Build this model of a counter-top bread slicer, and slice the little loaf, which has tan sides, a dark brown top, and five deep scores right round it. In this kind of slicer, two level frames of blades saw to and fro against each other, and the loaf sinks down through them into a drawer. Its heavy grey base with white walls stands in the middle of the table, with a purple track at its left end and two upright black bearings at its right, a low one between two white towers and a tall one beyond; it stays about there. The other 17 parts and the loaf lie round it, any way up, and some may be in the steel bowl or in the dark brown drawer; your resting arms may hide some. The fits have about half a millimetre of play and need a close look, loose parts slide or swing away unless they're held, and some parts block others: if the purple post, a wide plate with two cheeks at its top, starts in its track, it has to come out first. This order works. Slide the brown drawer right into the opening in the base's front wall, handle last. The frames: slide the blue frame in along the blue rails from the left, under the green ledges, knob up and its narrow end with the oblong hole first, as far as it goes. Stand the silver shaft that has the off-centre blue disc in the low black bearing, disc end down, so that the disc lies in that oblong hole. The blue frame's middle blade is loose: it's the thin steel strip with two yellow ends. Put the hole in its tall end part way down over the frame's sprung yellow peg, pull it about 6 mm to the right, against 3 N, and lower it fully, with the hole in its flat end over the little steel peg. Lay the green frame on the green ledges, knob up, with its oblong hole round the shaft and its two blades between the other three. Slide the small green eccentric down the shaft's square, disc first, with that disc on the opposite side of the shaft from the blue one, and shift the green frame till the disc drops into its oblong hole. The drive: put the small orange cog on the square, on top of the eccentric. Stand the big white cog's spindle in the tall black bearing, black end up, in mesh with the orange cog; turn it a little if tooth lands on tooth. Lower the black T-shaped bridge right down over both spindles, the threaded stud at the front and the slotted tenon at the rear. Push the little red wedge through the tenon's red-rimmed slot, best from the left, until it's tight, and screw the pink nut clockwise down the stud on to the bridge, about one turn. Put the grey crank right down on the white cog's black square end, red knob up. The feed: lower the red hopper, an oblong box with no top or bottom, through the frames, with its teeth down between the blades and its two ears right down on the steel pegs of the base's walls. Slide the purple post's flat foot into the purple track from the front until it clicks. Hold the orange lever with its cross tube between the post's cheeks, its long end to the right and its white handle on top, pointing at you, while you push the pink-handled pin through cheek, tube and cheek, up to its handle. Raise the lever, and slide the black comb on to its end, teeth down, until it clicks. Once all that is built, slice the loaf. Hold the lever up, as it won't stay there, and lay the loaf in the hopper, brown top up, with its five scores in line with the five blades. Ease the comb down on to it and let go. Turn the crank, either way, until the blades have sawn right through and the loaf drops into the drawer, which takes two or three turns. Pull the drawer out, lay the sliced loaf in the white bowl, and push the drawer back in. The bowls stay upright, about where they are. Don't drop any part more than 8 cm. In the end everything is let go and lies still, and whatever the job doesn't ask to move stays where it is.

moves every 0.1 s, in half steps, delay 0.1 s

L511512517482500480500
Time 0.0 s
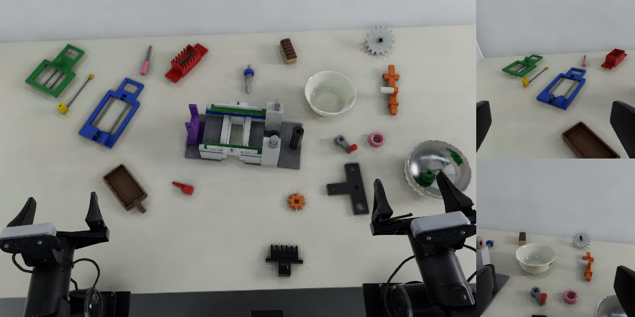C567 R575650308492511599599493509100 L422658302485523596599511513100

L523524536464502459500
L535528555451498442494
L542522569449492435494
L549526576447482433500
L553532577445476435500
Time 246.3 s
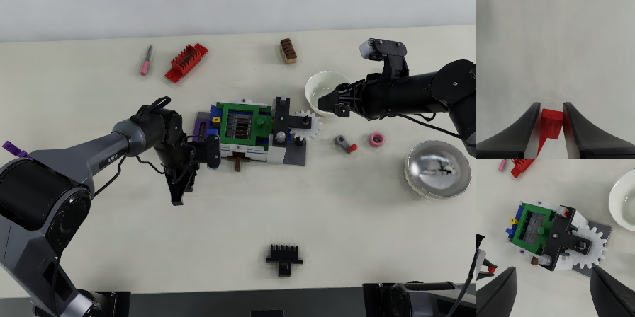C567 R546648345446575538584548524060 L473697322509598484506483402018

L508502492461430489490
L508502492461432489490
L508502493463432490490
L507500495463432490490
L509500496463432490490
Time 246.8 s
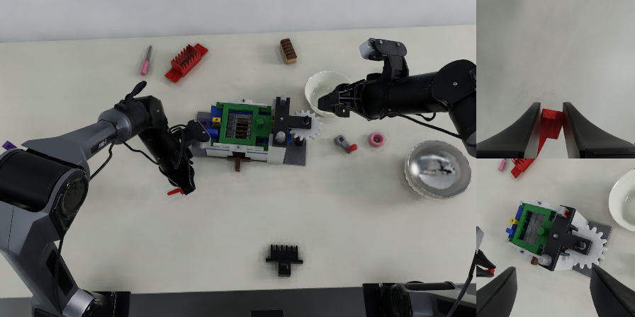C567 R546648345446575538584548524060 L473696321527592470548461421018

L510502494461432489490
L508502492461432489490
L506504489461432489490
L506504491461432489490
R453528481489494506491 L508502493461430489490
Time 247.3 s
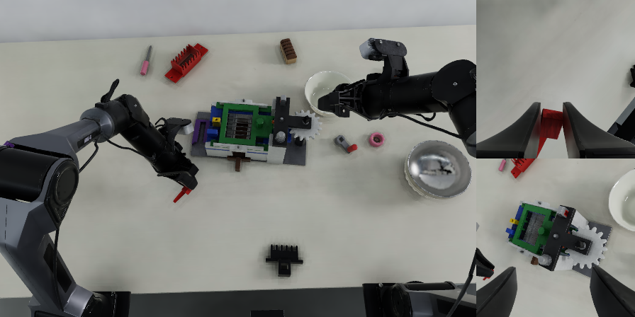C567 R546648345446575538584548524060 L474695321547583469573444461018

R406554463479486510491 L507502495461430489490
R370576449471482512486 L507502497462430488490
R360582447466482513490 L506502501466430488490
R360582447468486514486 L505500503467430491490
R362580447469488512491 L505498505467430491490
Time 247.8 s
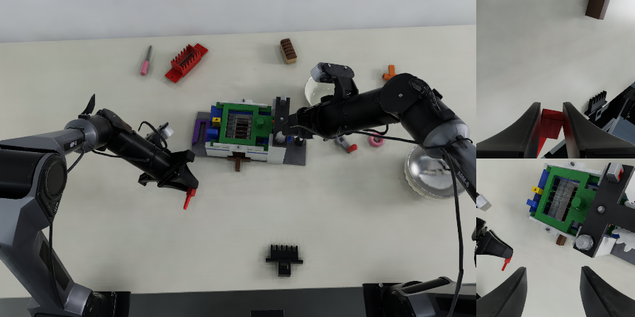C567 R525660336439577519578556526041 L475694320565572476575436513018

R361580445471488510488 L503496507467430491490
R361578445472490508492 L503496507467430491490
R360578447472490508495 L501496506467430491490
R360572449474492509500 L500496508467428491490
R404544471484496507500 L500498508467428491490
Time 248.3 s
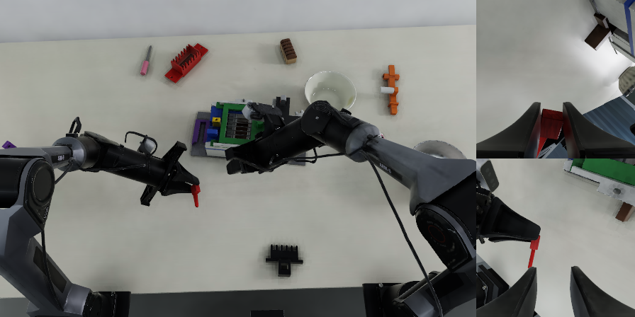C567 R496678322434575495573565522027 L476693319576564494555441559018

R451518489493500505500 L498498508467428491490
R485500505 L496500507477450495490
R494496511 L497502505488472497490
R496496509 L497504503496490499490
R496496509 L498504498
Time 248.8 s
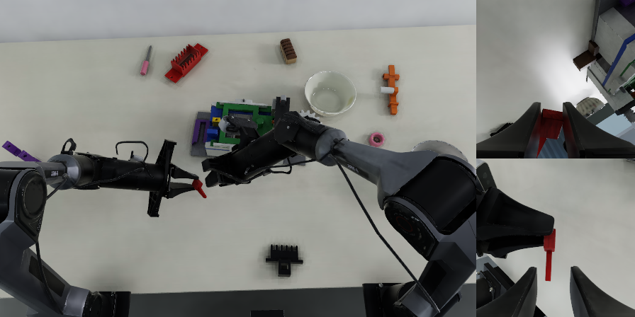C567 R488682319433574490571567519027 L477692321578562511528450582018

R496498507 L499506496
R499500504 L499506496
L498504498
L498504498
hold
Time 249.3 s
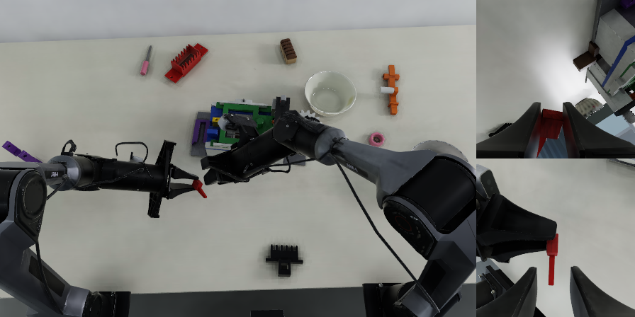C567 R487682320432573491571568519027 L477692320578562512527450583018

hold
hold
hold
R486512499500502498500
R472522498501504496500
R470522497
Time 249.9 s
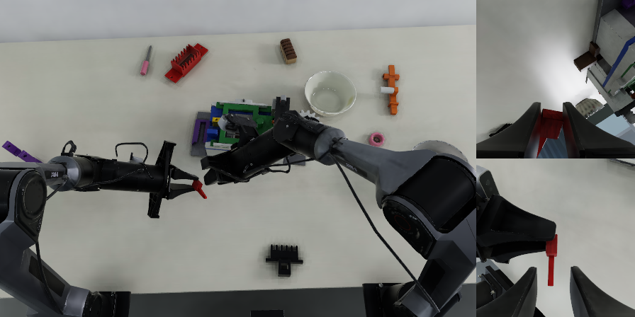C567 R487683320433574491572567518027 L476692320578562512527450582018

R470520497
R474518496
R477516495
R479514495
R479510495
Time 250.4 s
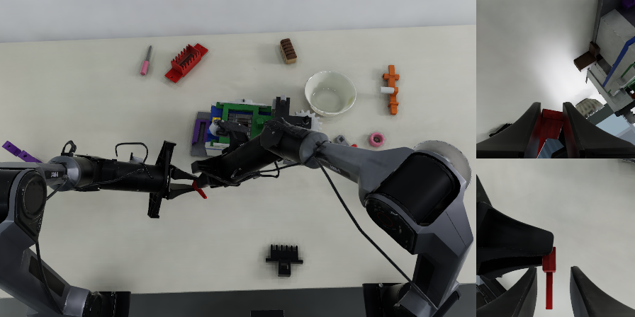C567 R482688320434575493573566516027 L476692320578562512527450582018

R484506497
R487506495
R485508495
R485508495
R487504495
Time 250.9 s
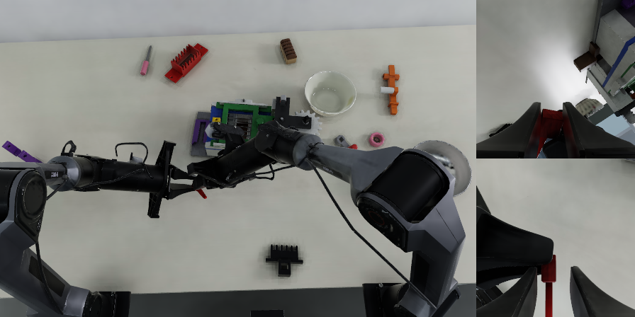C567 R480690320434575493573566516027 L476692320578562512527450582018

R491500496
R493498496
R495498497
R495498497502498500474
R495498497500498500474
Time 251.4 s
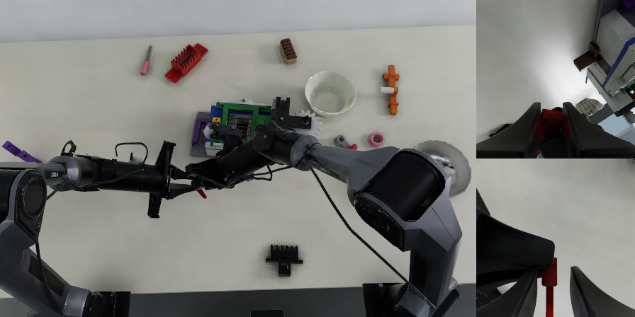C567 R479690320434575493573566517020 L476692320578562512527450583018

R497500497500500500488
R500500498500500500490
R500500498500500500490
R500500498500500500490
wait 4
L502500500500500500514
L502498500500500500512
L500498500500500500509
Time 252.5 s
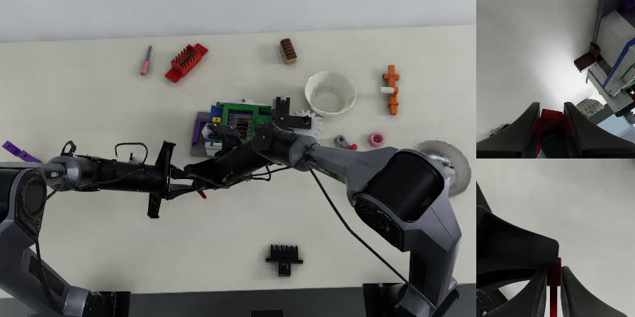C567 R478690320434574493573566517012 L476693320578562512527450582024

hold
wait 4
L488490499
L476482497
L455464492
L441448487
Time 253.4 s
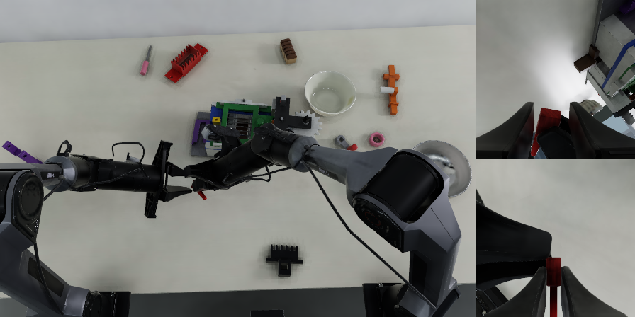C567 R478690319434575493573566517012 L474691320577562513526451583029

L456460488
L477478491
R521484544525480497490 L495490497
R543468585552462495490 L498492502
R565456623574448492490 L499492504
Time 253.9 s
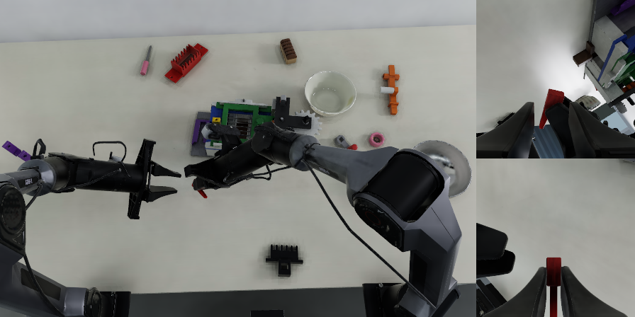C567 R480690322434575495572565524012 L468687318577562512526452584029

R578450638580442489490 L499492504
R588452640579442487490 L500492502
R594456639577442486490 L500494502
R601462639573444483490
R602468639572444481490
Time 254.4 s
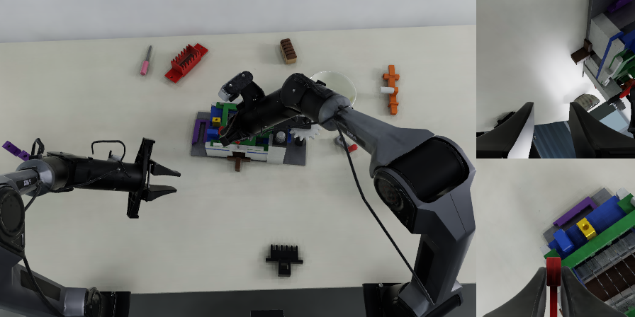C567 R495679350437577512555533577011 L468686319578562512526450583029

R595486609555456481490
R585500580542466485490
R550508542521480490490
R525508518510488494490
R507506506
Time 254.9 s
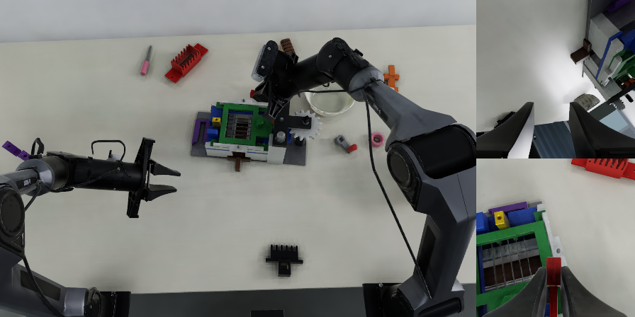C567 R511676369440577522535500594011 L467685319578562512527450583029

R502504500
R502504502
R502504502
R503504503
R504502501
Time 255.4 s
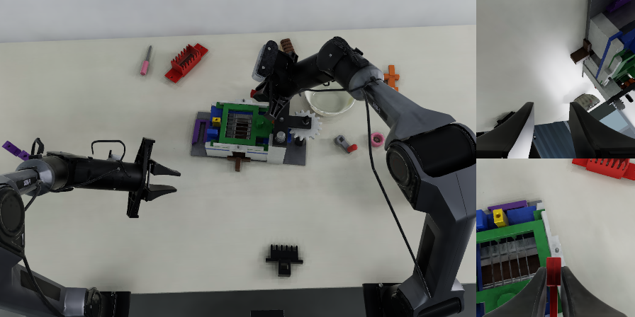C567 R511677369440577522533500594011 L467685319578562512527450583029

hold
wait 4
R504502501
R508504500
R514508501
R515510499500500502490
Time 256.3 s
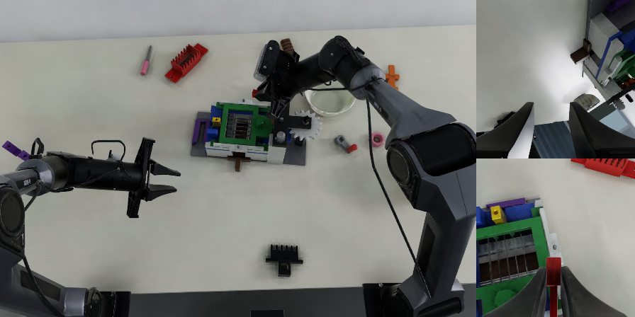C567 R512677370440577522533499594011 L467685319578562512527450583029

R509510496
R504508493
R499506494
R499504496
R499502496
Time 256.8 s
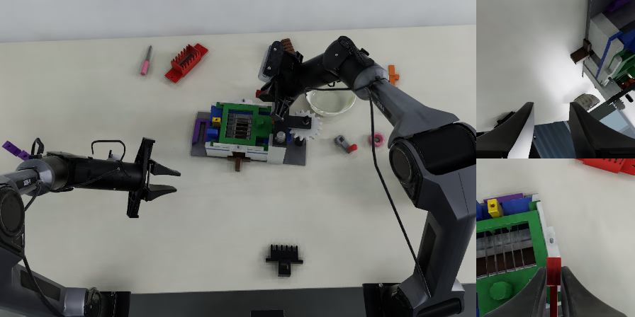C567 R514678370440577522533499594011 L467685319578562512527450583029

R499502496
R499502496
hold
hold
hold
R504500499
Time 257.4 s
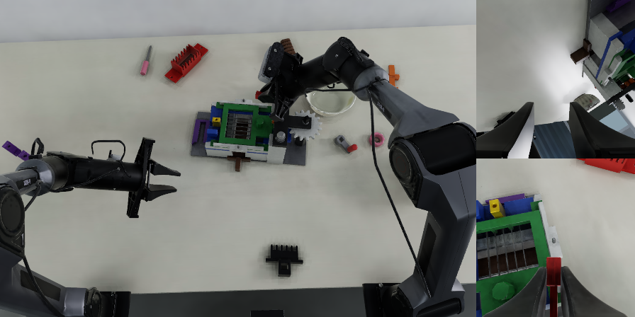C567 R514678369439577521533500594011 L467685319578562512527450583029

R508500500
R511500498
R514500501
R510500500
R508500502
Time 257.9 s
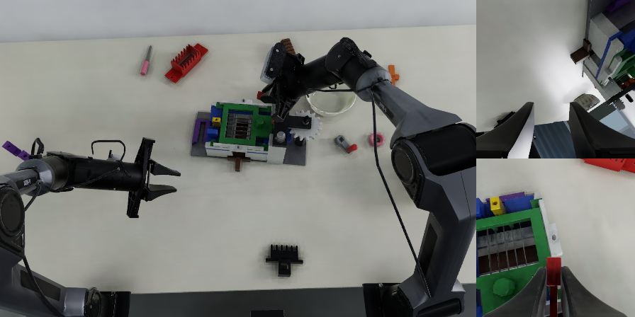C567 R514678369439576521533500594011 L467685319578562512527450583029

R508500502
R508500502
R507500504
R509498506
R508498508
R508498510
R510498512
R509500514
R509500514
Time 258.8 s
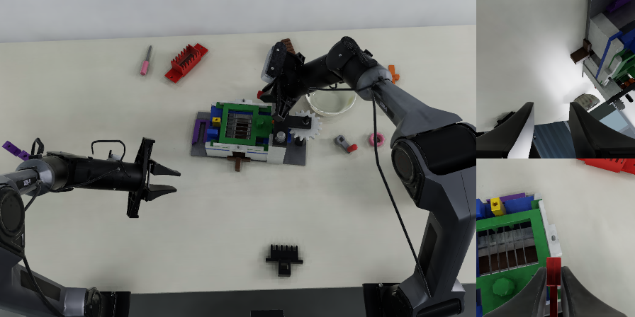C567 R515678369439576521533501594011 L467685319578562512527450583029

R508502512
R506502510
R502500509
R503500505500494498490
R502500502500486498490
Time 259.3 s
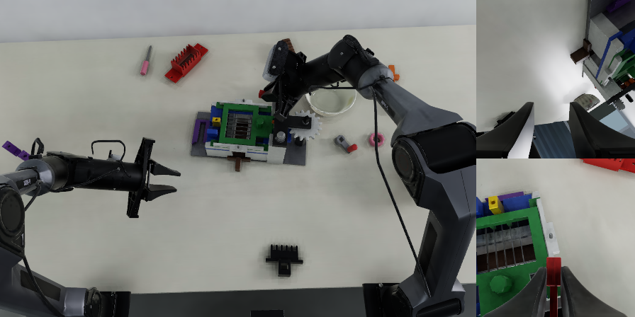C567 R515678370439576520533501595011 L467685319578562512527450583029

R502500498502482498490
R503500497502478498490
R503500495503478497490
R502500492502478498490
R504500493502480498490
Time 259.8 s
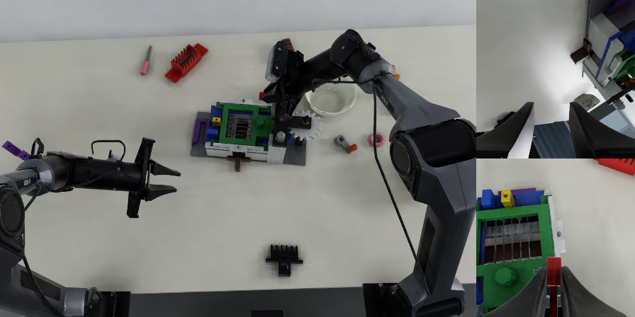C567 R516678368437577512521502598011 L467685319578562512527450583029

R504500493502482498490
R501500494502486498490
R497500497502492500490
R496500499
R494500499
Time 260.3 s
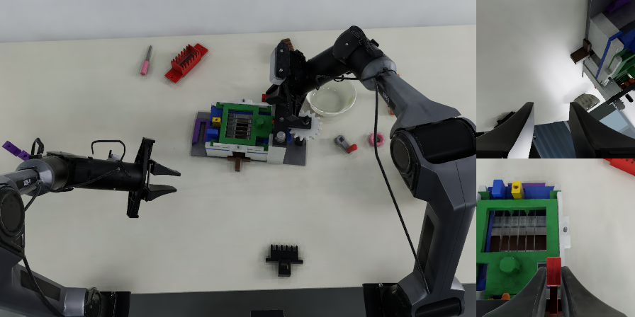C567 R517678367437577508513500599011 L467685319578562512527450583029

R494500499
R494498499
R494498499
R496500499
R496500499
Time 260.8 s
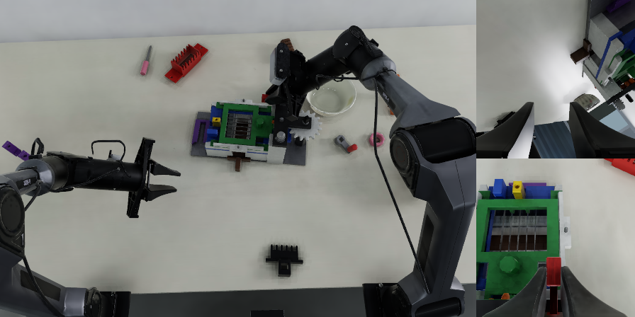C567 R517678367436577508512500599011 L467685319578562512527450583029

R496500499
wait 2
R504500499
R511500498
R509500498
R513502497
R517502498
R521502496
R523502497
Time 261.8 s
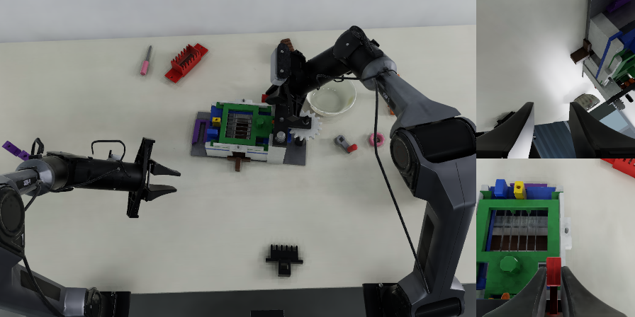C567 R517678367436576507511500599011 L467685319578562512527450583029

R525502497
R525502497
R523502497
R523502499
R523502499
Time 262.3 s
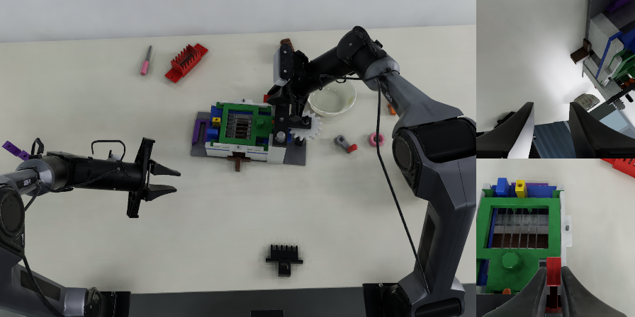C567 R518678367435576507511500599011 L467685319578562512527450583029

R523504499
R523502499
R523502499
R521504498
R519504498
R519504498
R517502498
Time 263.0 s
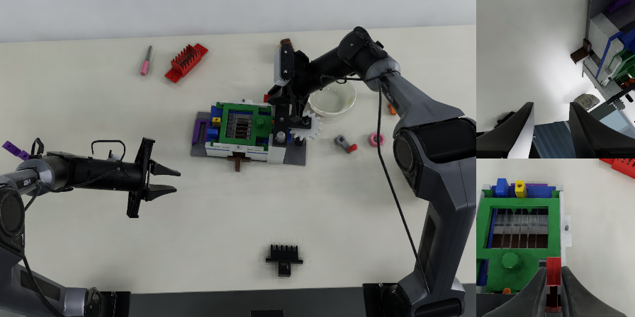C567 R518678367435575508511500599011 L467685319578562512527450583029

R516502500
R515502499
R515504499
R515502499
R515502499
R515504499
R515504499
R515502499
R515502499
R515502499
R508504500
R502504500497502495490
hold
R506502501
R508504500
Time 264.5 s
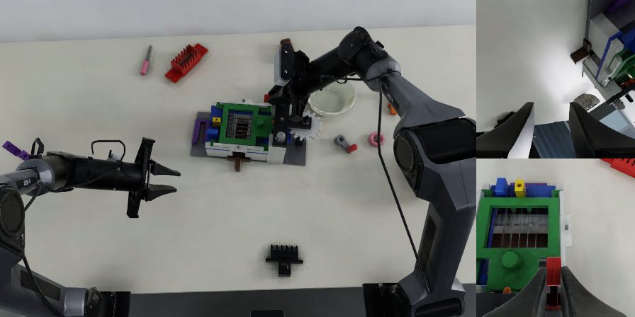C567 R518678367435576508512500599011 L467685319578562512527450583029

R513504499
R516504500
R521504498
R525504497
R525504497
R523504499
R520504500
R520504500
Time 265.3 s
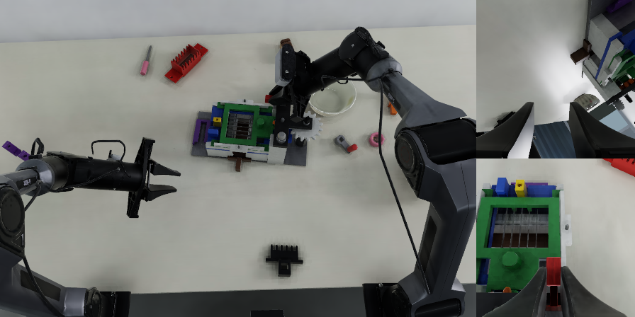C567 R519678367435576508512500599011 L467685319578562512527450583029

R520504500
R520504500
R520504500
R520504500
R520504500
R520504500
R520504500
R520504500
R520504500
R520504500
R520504500
R514504501
R508504502498504498490
R506502501
R504502501
R508504500
R513504499
R516504500
R521504498
R523504499
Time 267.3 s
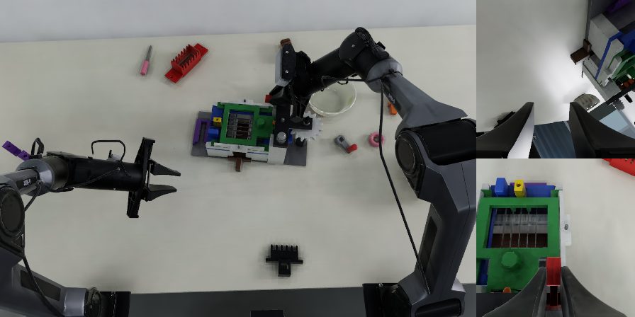C567 R519678367435576509513500599011 L467685319578562512527450583029

R527504498
R525504499
R523504499
R520504500
R520504500
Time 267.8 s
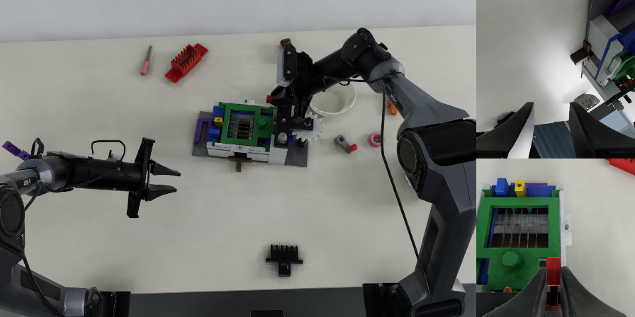C567 R520678366435576509513500599011 L467685319578562512527450583029

R520504500
R520504500
R520504500
R520504500
R520504500
R520504500
R520504500
R520504500
R520504500
R520504500
R520504500
R512504503
R503504503
R497502503
R489502504
R491502504500500498516
R491502504500500498516
R491502504500500500512
R477498501
R471496500
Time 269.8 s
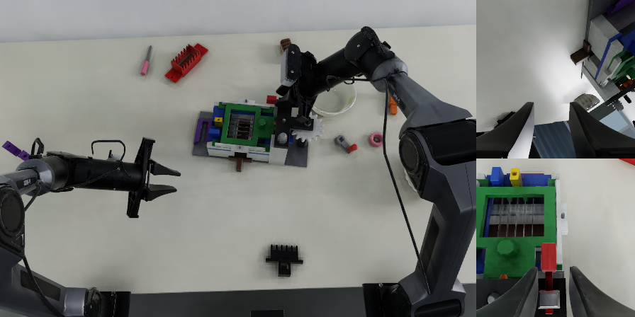C567 R523679367438578509515500599025 L467685319578562512527450583029

R471496500
R474498498
R478498499
R485498501
R500492502 L536492541514514503493
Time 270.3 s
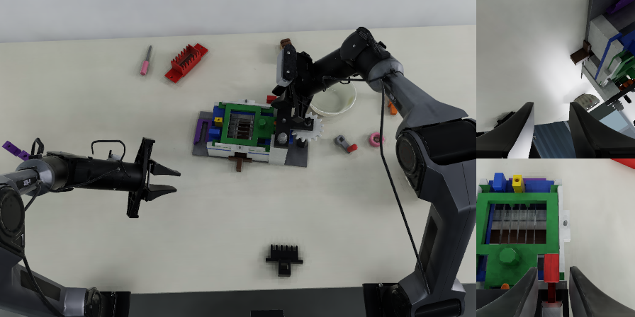C567 R520678367437577508514500599025 L467685319578562512527450583029

R510484500 L573482579528530504493
R527468498 L602478606538540504489
R542450495 L610482612542540505492
R537456498 L612486613544538506490
R527472500 L612486613546536506494
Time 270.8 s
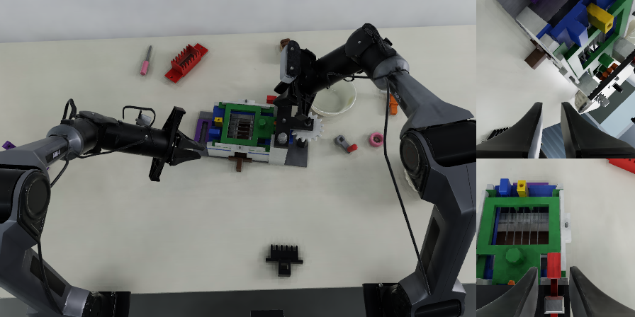C567 R522674366436576508514502599025 L483681337579561509543435562013

R549486499488524499500 L612488613548536504490
R582490498475550503500 L613490611550534505493
R607494497464572506500 L613490611553534503500
R615500501461580508500 L613490611554532504500
R610504504463582510500 L576498572538520502500
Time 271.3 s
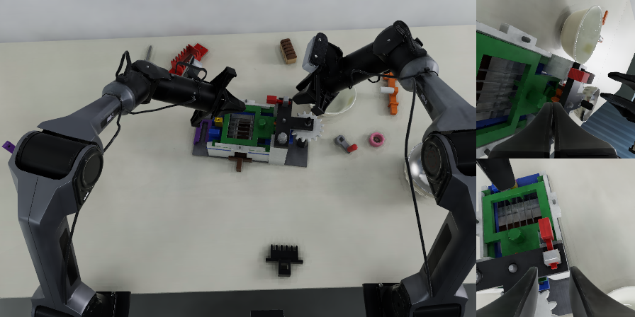C567 R535672365437576513538516591025 L506676362581558510555420523000

R607506507466584513500 L540506533520510502500
R607506505468586514500 L513512507505504503500
R607508505470586514500 L505514503
R575504504481558510500 L503512503
R542500503491532504500 L503510503
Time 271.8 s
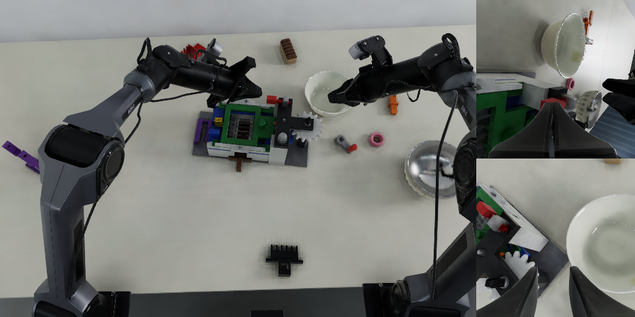C567 R556673366442577528577540550025 L513676368581558511557418509000

R516498501500512500500 L503508503
R508498500 L502506502
R508498500
R508498500
R508498500
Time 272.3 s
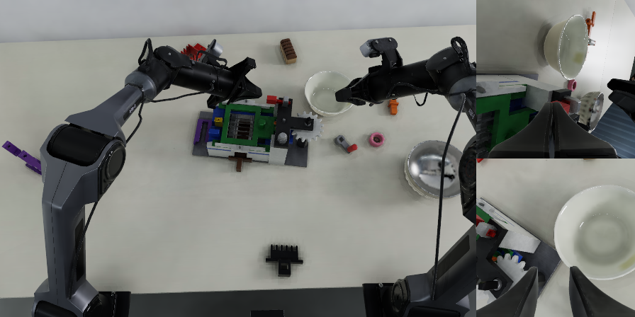C567 R558674366444577531581542542025 L513677369580558511558419509000

R506500501
R504500501
hold
hold
hold
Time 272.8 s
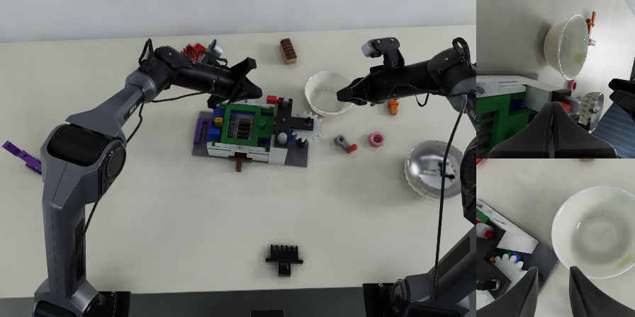C567 R559673367445577532581541541025 L513677369580558511558419509000

L502514498
L503526495
L503528495
L510520492
L514510493
L518504494
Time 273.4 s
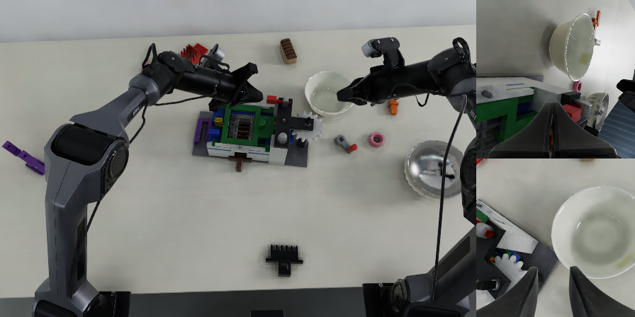C567 R559673367445577532581541541025 L514680368580559511558419508000

L516502493
L513500495
L513498495497498495500
L511496494
L511496494
